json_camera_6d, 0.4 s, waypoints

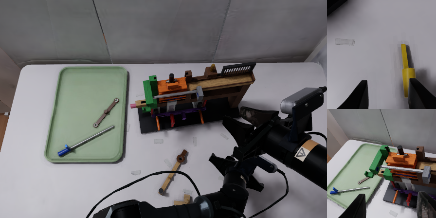R 145 16 515, -60 -43 68, 80 -33 50, 45. L 226 161 800, 30 -23 93, 84 51 -15, 36. Camera 864, 0 -41 -91
{"right": {"position": [0.145, 0.016, 0.515], "rotation": [-0.011, -0.838, -0.545, 0.802, -0.333, 0.495], "gripper": 0.045}, "left": {"position": [0.226, 0.161, 0.800], "rotation": [0.444, -0.827, -0.346, 0.845, 0.515, -0.145], "gripper": 0.036}}

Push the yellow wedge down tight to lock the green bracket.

{"right": {"position": [0.142, 0.017, 0.517], "rotation": [-0.028, -0.841, -0.540, 0.798, -0.344, 0.494], "gripper": 0.046}, "left": {"position": [0.242, 0.177, 0.793], "rotation": [0.353, -0.848, -0.395, 0.867, 0.455, -0.204], "gripper": 0.035}}
